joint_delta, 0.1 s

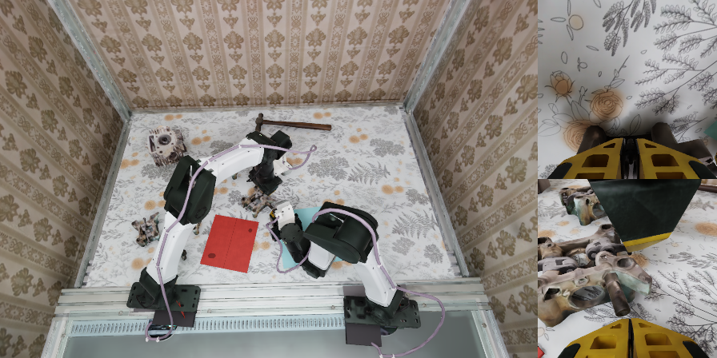R joints 59 122 27 74 29 10, 280 1 28, 83 45 -31, 48 -88 0, 0. L joints -36 130 107 -65 0 8, 354 37 46, 1 -2 -100, -70 -71 1, 6. Camera -152 -30 946, 52 6 -85, 7 -100 -3

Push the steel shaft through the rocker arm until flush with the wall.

L500503501488499489494
